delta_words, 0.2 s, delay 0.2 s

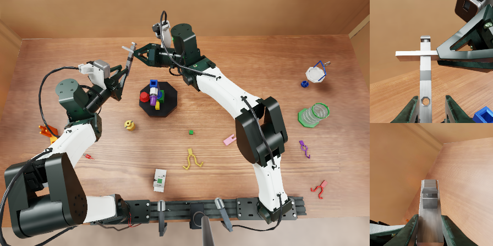R -153 556 429, -93 23 30, 35 79 50, 20. L -208 568 375, 52 12 85, 86 -6 -51, 24. Camera 785, -1 95 32, 100 1 0

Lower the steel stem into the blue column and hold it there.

R right 1 up 4 near 1 tipaway 1 tipleft 1 close 13 L left 6 down 4 near 6 tipnear 1 ccw 1 tipleft 1 close 1
